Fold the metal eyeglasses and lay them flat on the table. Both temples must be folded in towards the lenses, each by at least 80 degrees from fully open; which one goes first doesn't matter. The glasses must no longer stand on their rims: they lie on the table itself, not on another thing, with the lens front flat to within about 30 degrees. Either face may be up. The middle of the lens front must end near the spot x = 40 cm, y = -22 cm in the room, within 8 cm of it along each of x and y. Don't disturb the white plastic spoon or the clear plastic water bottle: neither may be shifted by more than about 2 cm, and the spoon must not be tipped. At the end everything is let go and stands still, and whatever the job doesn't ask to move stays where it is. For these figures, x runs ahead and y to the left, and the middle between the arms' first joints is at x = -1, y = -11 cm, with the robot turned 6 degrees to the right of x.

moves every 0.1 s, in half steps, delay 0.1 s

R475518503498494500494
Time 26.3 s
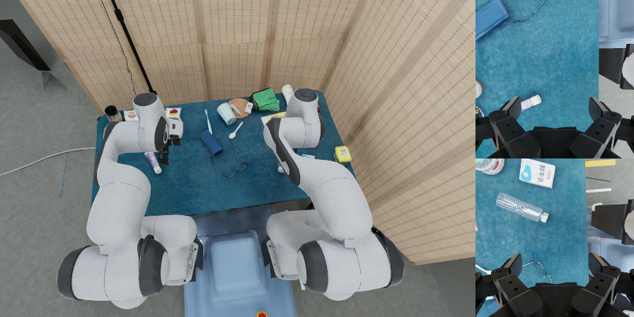C562 R553730385500600501507501400085e560647267 L429732379499600498504498400085e436646262

R452536507496488499494
R438548511494486497500
R443546514494488497493
R444540512494488499493
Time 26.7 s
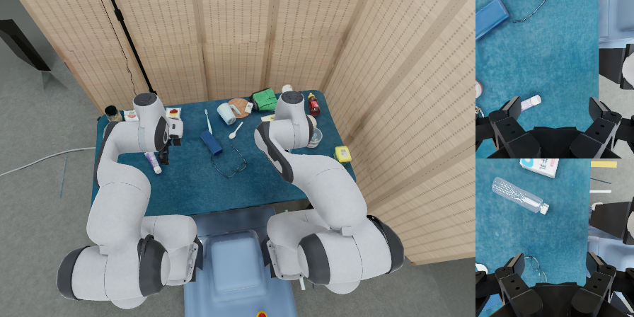C562 R544737386502600498515498401078e561644272 L429732379499600498504498400085e436646262

R442540512494488499500
R444542512494488499494
R444542512494488499494
R444542512494488499500
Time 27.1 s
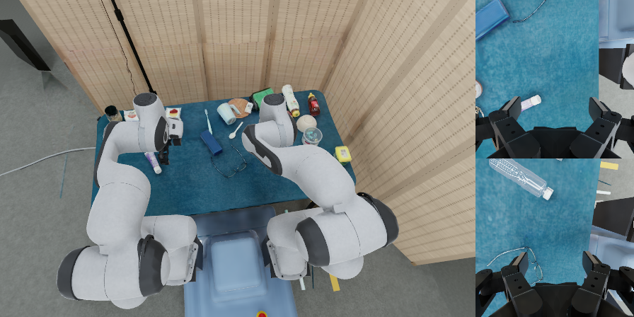C562 R532745388503600494524494403068e559641283 L429732379499600498504498400085e436646262

R442542512494488497494
R442542512494488497494
R444542512494488499500
R444542512496488499493
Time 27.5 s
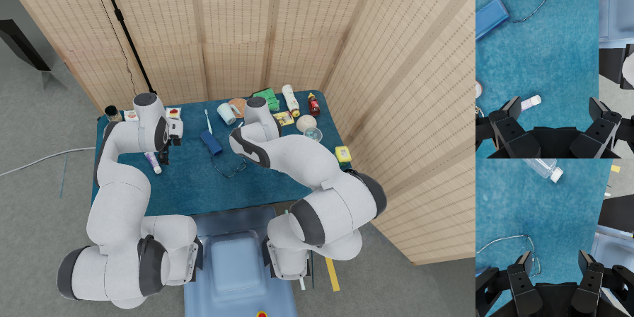C562 R520754390505599491533489406060e556639295 L429732379499600498504498400085e436646262

R444542512496488499493
R442542510494486497500
R446542512494488497494
R445544514494488497494
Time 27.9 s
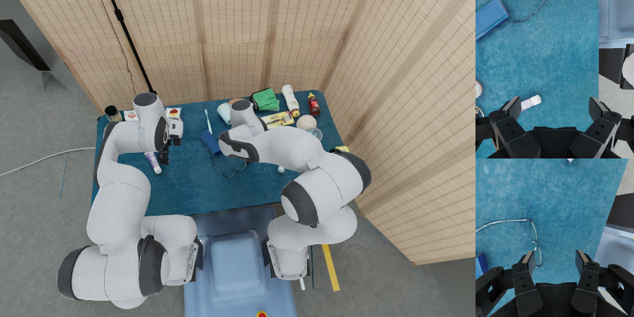C562 R509763391507599488542486410052e552639308 L429732379499600498504498400085e436646262

R446544512494488497500
R448548509496488497495
R456550508496490499495
R467548505496494499500
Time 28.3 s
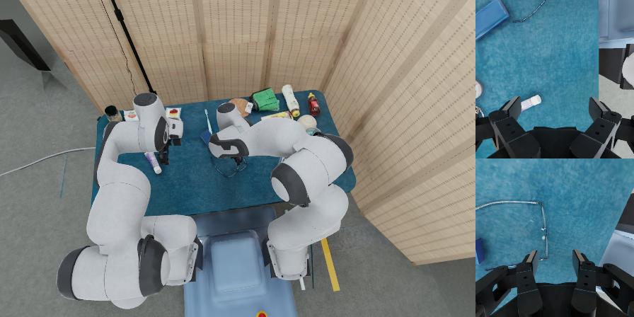C562 R498772393510598485550482415043e546641321 L429732379499600498504498400085e436646262

R477542505
R485536504
R492532499
R494526499
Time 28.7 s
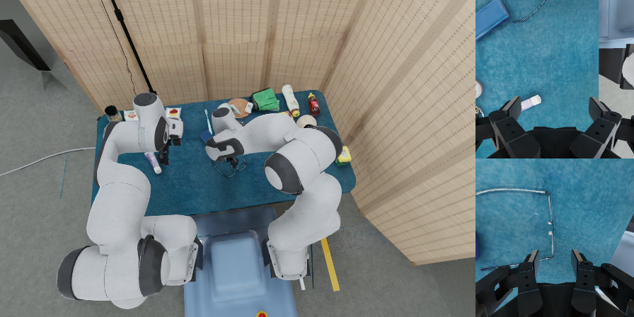C562 R494780393510598483551480416042e543644329 L429732379499600498504498400085e436646262

R494520499500498500500
R496516499
R496516501
R498516502
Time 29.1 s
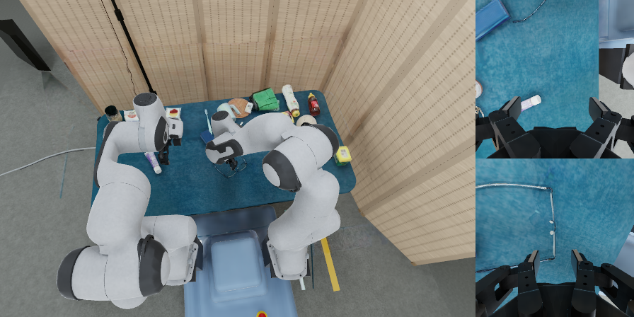C562 R493784393510598483552480417042e542646332 L429732379499600498504498400085e436646262

R498516502
R498516500
R498510500
R498506502
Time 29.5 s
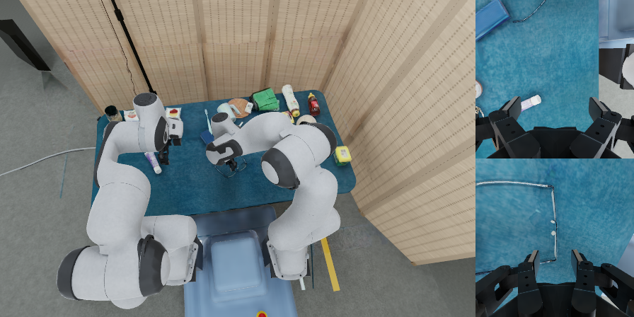C562 R492787393510598483552480417042e542646334 L429732379499600498504498400085e436646262

hold
hold
hold
hold
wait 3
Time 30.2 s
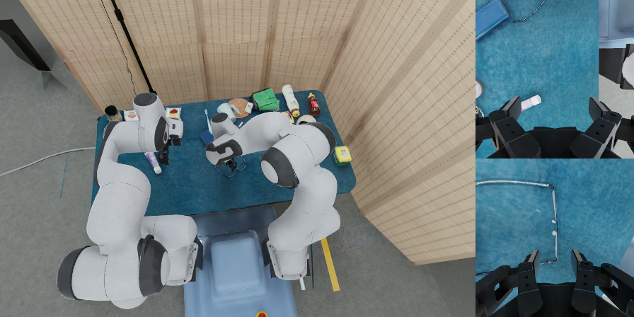C562 R492787393510598483552480417042e541647335 L429732379499600498504498400085e436646262

hold
R505516497500500500489
R507528493500502500489
R507530493500502500492
R505520495502500500492
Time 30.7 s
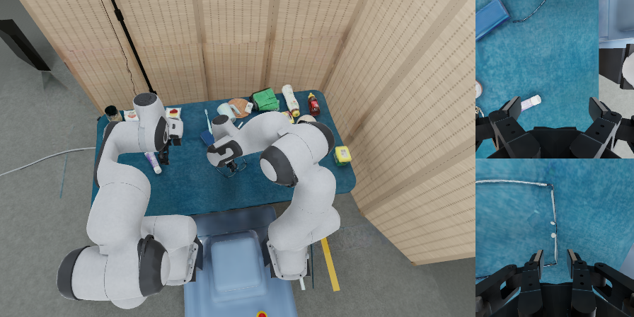C562 R493791392510598483551480417031e541648336 L429732379499600498504498400085e436646262

R505512497502500500492
R505516495500500500495
R505516497
R502512498
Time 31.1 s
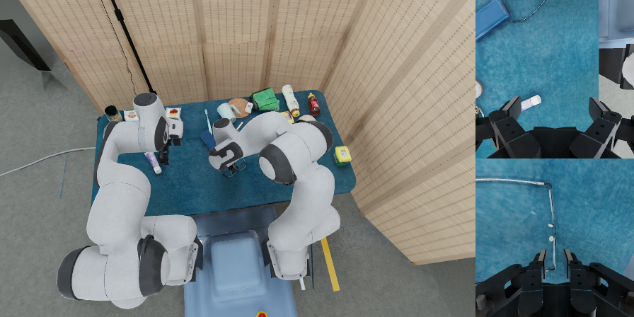C562 R494794391510598484551481416023e540648338 L429732379499600498504498400085e436646262

R502510498
R503512496500502500500
R503510496
R502504498500500500477
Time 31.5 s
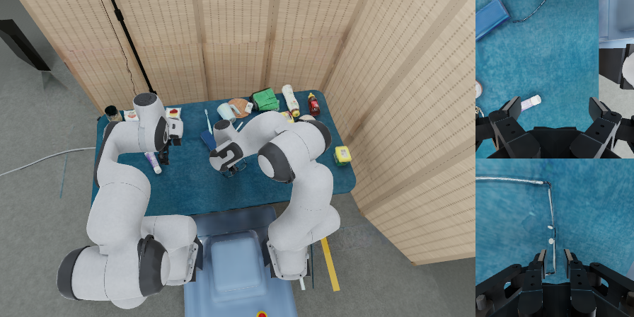C562 R494797391510598483551480416023e540649339 L429732379499600498504498400085e436646262

R500498500500500500477
R500498500500500500481
R500498500500500500490
hold
